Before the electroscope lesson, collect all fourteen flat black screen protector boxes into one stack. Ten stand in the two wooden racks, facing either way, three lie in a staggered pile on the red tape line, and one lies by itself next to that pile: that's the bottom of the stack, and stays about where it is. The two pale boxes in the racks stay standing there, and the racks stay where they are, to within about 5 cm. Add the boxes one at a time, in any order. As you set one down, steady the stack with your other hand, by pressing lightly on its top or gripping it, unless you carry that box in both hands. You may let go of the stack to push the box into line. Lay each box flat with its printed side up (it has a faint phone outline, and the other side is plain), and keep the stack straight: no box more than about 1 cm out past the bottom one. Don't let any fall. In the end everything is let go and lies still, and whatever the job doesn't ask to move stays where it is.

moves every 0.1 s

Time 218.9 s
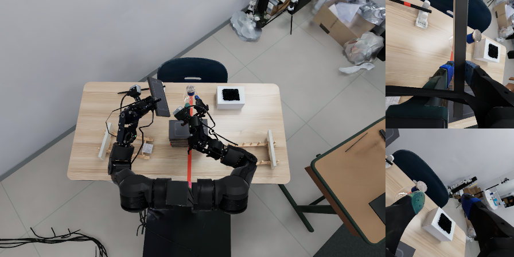C571 R497720362489518598565427521052e551722288 L456733367534567566583445513013e425723287

R499502500 L526492518501494489490
R500502500 L527491517501495489490
R499503500 L517494510501498494490e523506509
R499502500e498503497 L514495508501498495490e523506507
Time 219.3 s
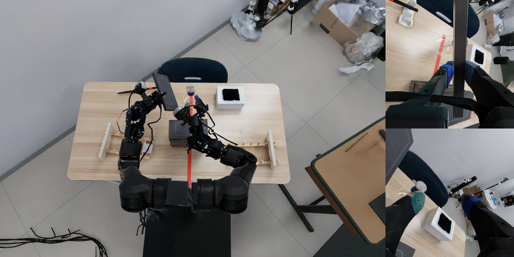C571 R497721362489518598565427520052e551722289 L464731372537563568575436518013e433725291

R499502499 L514495509501497494490
R500502499 L516497508500498494490
L511496507501498495490
L508496506501498496490
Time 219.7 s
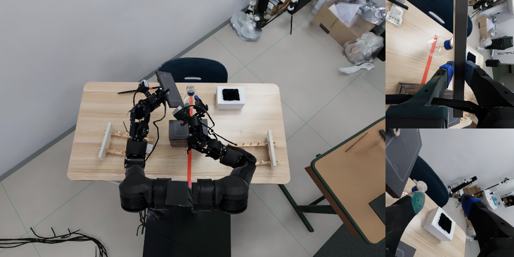C571 R497721362489519598565427521052e550722288 L469730374540560570570431520013e439726292

L507497505500498497490e517502504
L507497506500499497490e518502504
L509496506501499496490
L510497504500499497490
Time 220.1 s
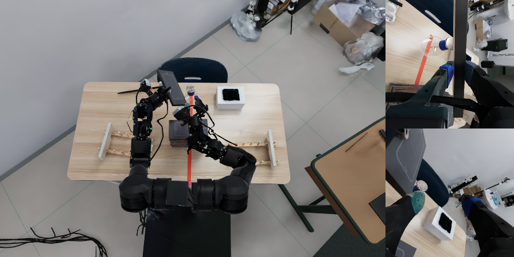C571 R497721362489519598565427521052e550723288 L471729376541558570566428521013e444726293

L504497503
L501498502
L500499502
hold
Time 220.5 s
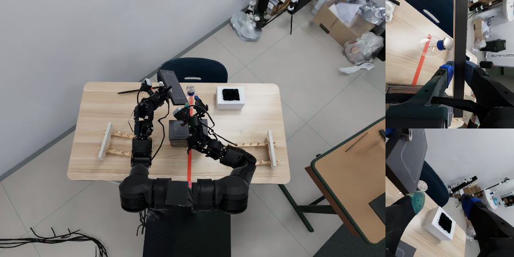C571 R497721362489519598565427521052e550723288 L472729376541558570565427522013e445726294

hold
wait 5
R491511496
R481523492499500500500
R476529489497500501500
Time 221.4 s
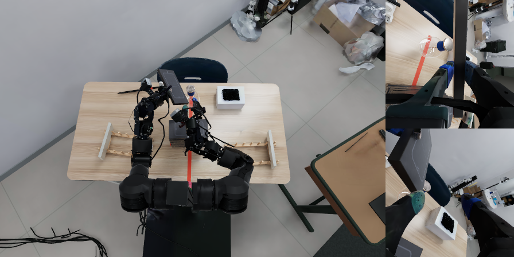C571 R494726360490519598565427520052e547725287 L472729377541558571565427522013e445726294

R476528493497500501500
R477527497497500501500
R482521506
R489513515e482505499 Le507502499
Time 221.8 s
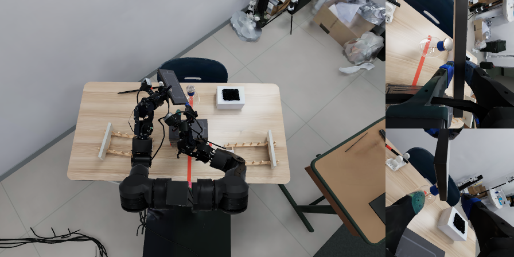C571 R486735361489522597565427523052e540727287 L472729377540558571566428522013e445726294

R494507522e484502502 Le508502499
R496506524
R498505515499501500460
R499498507501501501460
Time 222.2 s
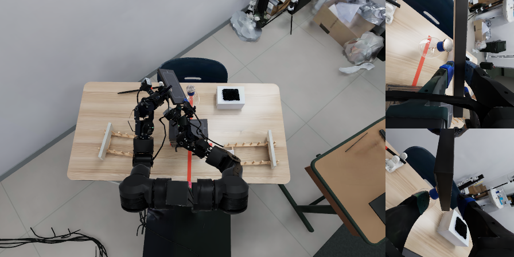C571 R485738367490522597565428523029e536727288 L472728377540558571565428522013e447726294

R497497501501500501462
R497498501500499501481
R497499500500499500487
R497499500500499500488
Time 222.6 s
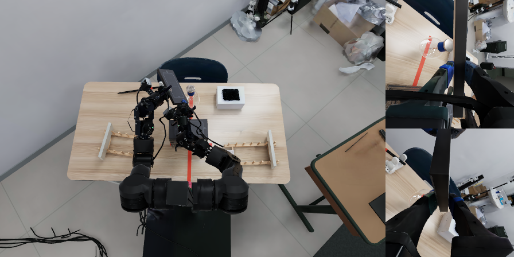C571 R485737368490522597566428523013e536727288 L472728377540558571566428522013e447726294

R498499500500500500488
R498499501
R498499500
L501500499500501499533
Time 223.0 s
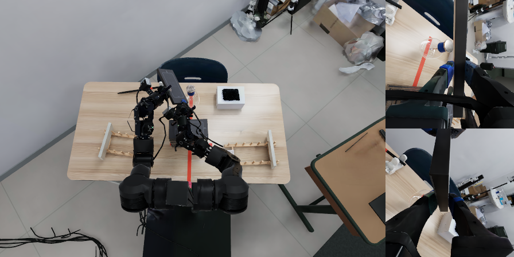C571 R485737368490522597566428523014e536727288 L472728377540558571565428522016e447726294

L501500499500501499533
L500500500500500500526
L498500501500499501506
L498500501
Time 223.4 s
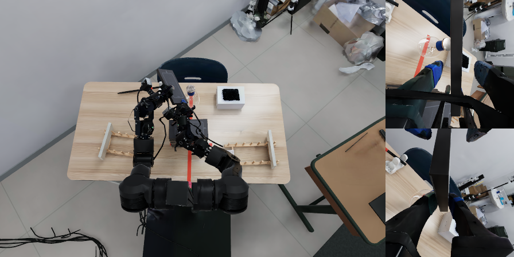C571 R485737368490522597566428523014e535727288 L473728377541557571565427521045e447726294

L498500500
L498500500
L489490495
L481479490
L474471488502499501500
L480479494503499501500
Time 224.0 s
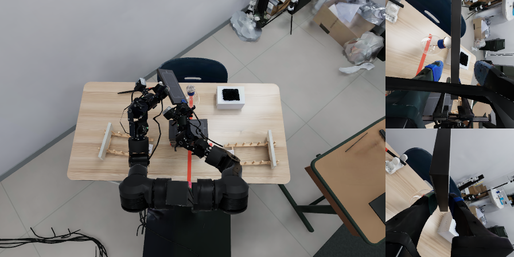C571 R485737368490522597566428523014e536727288 L467722373541558571565427522045e442726293

R505498496502494495490 L491498487506506505500
R510498491504488490490 L501513476508513509500e496516477
R517499490505485486490 L502522469507514511500e493519469
R519501490504486486490 L503525468507514510500
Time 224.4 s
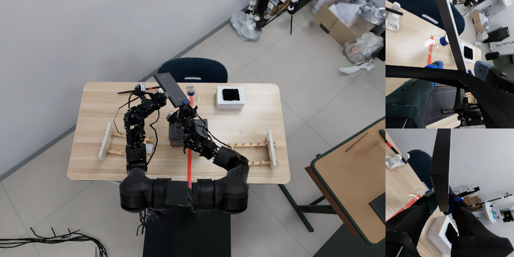C571 R488736365477519595551419528014e545725287 L467724365547554570575434500045e440730287

R517501489504486486490 L503525468507515511460
R517499490504486486490 L501525467507514511460
R518499490504486486490 L501523468507514511469
R517498490505486486490 L501523468507514511489e480503465
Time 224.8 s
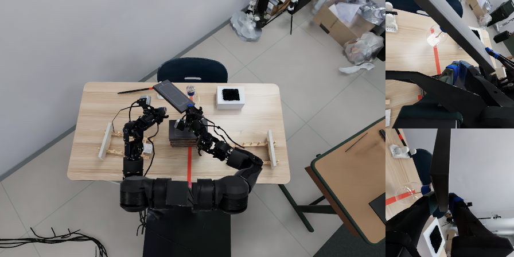C571 R493736361462520590528409532014e558720284 L468731353554552567581447476000e435734274

R518499489505486487490 L501523472507514511500e480500468
R518499489505485487490 L500524475507515512500
R520499489505485488490e525484485 L501524482507515512500
R520499489505486489490e522485484 L502523488507514512500
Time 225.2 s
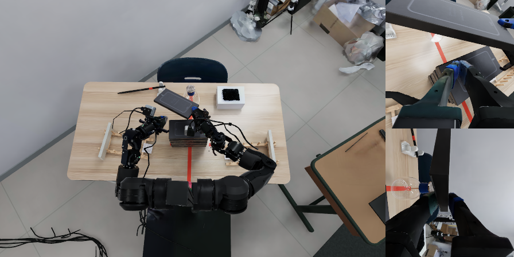C571 R498735356446521581505404528014e568713281 L470738346559551562580465452000e429733265

R523499490506486491490 L502523491507514512500
R524501490506485491490 L502522491508514512500
R525501490506486491490 L502521491508514511500
R525499491506486492490 L502521491507515511500
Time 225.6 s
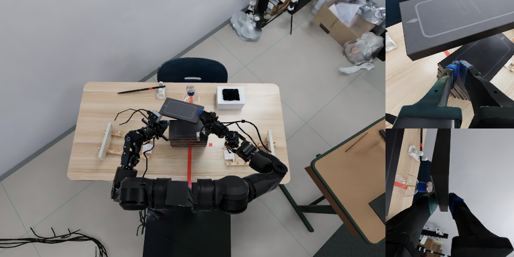C571 R505734351431522569489403519014e574707276 L471745343564553556572484433000e426732263

R524499489506484493490 L502521492507514511500
R525499489506484494490 L502520492508514511500
R526500488506483494490 L501519494505509508500e483489501
R522502486505483494490 L498516498502504504500e482488502
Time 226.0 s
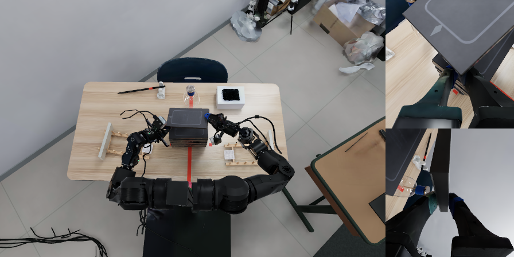C571 R512733346417522551478403506014e578702274 L473753340567555550561498421000e423730263

R517501494503491496490 L496512498501503504500
R514505496502494497490 L495507502
R513507495503494498490 L498505501e490493503
R511507497502496498490 L499505500e488491504
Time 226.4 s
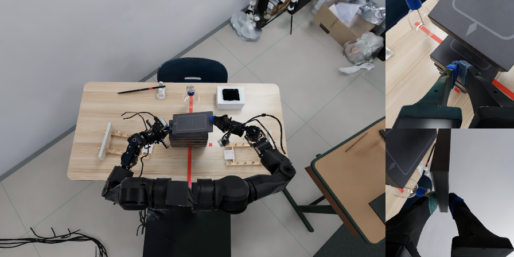C571 R516735343413524542473404500014e578701274 L473756340566555550560500420000e420728263

R506506499 L497504500
R503506500 L496504501
R501508499 L497504500
R500509499 L498505500e492493504
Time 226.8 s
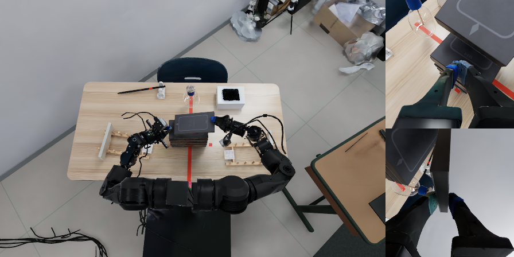C571 R518737343413524542472404498014e578702274 L473756340567555551561500420000e418726264

R500510498 L498506499e491492504
R500509498 L497507498
R499505498 L496505500
R499503499 L496505500
